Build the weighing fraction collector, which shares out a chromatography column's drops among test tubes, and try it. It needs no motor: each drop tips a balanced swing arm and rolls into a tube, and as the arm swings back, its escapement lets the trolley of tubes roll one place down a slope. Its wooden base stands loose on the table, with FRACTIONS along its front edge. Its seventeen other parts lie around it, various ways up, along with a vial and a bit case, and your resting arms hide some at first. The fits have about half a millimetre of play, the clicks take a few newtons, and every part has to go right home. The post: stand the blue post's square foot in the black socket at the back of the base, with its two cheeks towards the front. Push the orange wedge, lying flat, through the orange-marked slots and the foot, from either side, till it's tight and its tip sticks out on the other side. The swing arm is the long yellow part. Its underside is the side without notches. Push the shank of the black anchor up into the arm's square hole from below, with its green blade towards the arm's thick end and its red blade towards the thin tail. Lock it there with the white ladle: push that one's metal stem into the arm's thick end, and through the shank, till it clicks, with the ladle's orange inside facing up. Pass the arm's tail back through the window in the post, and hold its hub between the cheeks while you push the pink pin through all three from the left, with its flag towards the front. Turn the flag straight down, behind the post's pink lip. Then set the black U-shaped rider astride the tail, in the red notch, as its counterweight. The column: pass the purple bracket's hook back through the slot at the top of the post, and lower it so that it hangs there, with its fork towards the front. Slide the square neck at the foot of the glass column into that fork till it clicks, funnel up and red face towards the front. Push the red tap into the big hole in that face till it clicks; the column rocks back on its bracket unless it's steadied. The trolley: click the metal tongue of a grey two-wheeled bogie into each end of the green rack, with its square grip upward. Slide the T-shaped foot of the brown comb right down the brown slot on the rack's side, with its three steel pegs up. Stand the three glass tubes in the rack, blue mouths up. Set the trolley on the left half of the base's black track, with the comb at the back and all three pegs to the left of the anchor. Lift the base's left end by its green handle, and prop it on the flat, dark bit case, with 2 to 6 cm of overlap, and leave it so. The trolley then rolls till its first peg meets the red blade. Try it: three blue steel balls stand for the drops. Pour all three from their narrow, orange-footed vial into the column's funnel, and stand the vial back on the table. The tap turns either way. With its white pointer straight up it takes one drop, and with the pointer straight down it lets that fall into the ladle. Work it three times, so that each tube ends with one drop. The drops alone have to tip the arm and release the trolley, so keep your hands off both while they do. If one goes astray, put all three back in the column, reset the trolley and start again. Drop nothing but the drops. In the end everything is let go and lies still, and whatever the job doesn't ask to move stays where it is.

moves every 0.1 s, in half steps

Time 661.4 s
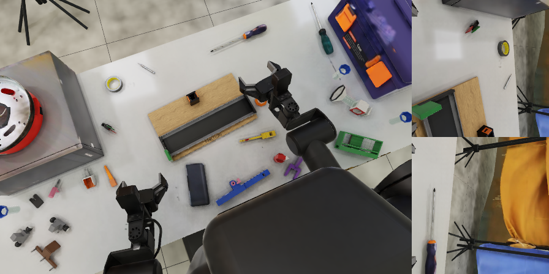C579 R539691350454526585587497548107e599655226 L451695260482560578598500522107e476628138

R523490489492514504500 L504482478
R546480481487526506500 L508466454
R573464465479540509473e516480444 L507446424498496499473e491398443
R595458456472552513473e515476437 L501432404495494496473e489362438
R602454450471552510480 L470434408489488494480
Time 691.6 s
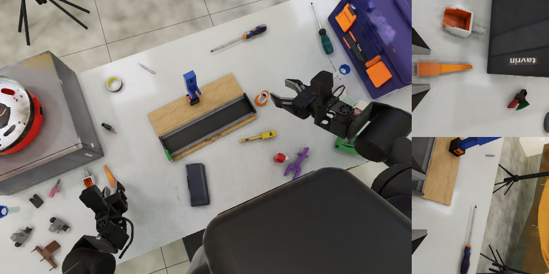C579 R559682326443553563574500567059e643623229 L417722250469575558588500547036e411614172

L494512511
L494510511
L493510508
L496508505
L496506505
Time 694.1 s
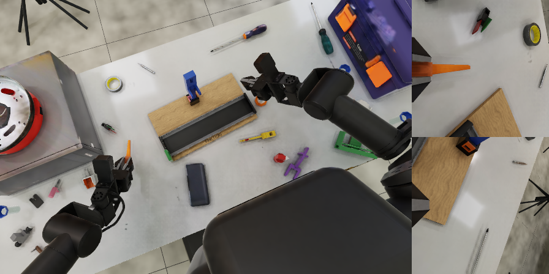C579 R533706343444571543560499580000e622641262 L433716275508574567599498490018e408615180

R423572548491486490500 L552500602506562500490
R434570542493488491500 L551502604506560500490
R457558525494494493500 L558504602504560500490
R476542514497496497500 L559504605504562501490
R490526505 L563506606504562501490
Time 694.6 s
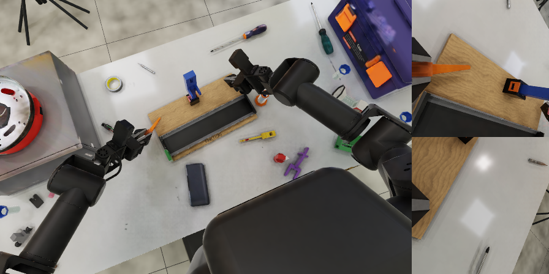C579 R522721350446576535554500584000e606646274 L450717300546572552576499435018e415630199

R494510498 L567506608504560500490e556556627
R494500498 L568504598504550500490e561544623
L566504588503540499490
L550504561502524501490
L536502541501510503490
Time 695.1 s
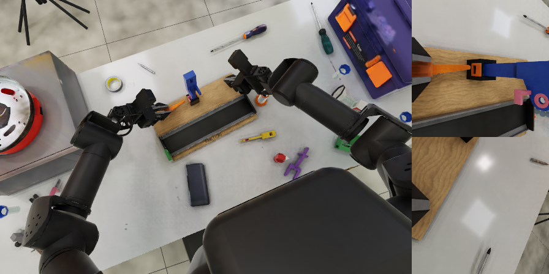C579 R522721351446577534554500584000e605646275 L466718320562571534548501412018e427639225

L517504513
L506500502
L497504497
L497502497
L499502497
hold
R500504500
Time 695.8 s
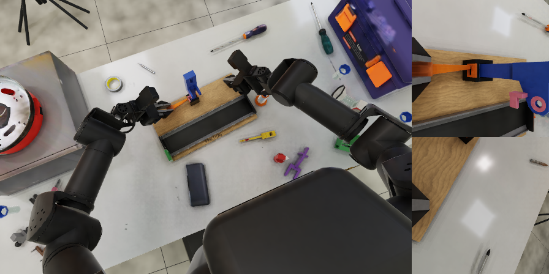C579 R521721350445576534553500585000e605646274 L467718322562571534547501412018e429639227

R500508500
R502512501
R502512501
R503510499
R501508498
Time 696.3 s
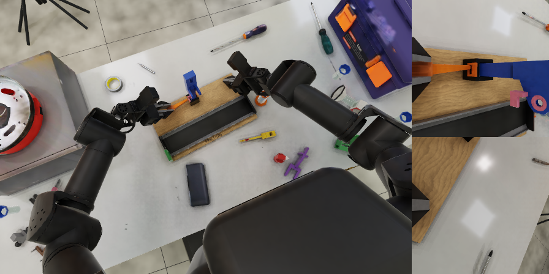C579 R521723351445576535553500585000e604646274 L468718321562571533547500412018e429639227

R501510498
R503512499
R503512497
R504510495
R507510494
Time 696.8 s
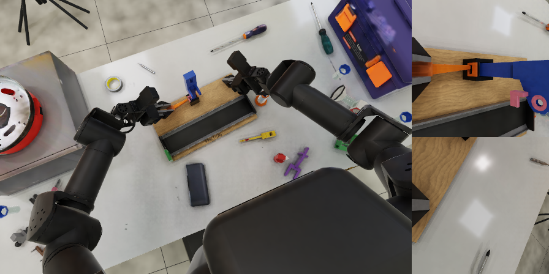C579 R521723351445576535553500585000e603646275 L468719321562571533547500412018e429639227

R507510494
R507510494
R507510494
R507510494
R507510494
R507510494 L502500501
R507510494 L501500503
R507510494 L503500503
R507510494 L508500503
R507510494 L509500503
R507510494 L509500505
R507510494 L509500505
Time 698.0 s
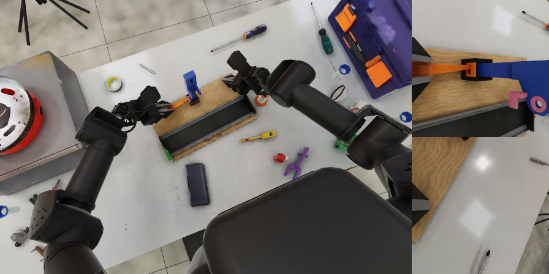C579 R521723351445576535553500585000e603646275 L468719322562571533547500412018e429639228

R507510494 L507500505
R507510494 L507498505
R507510494 L509498505
R507510494 L509498505
R507510494 L509498505
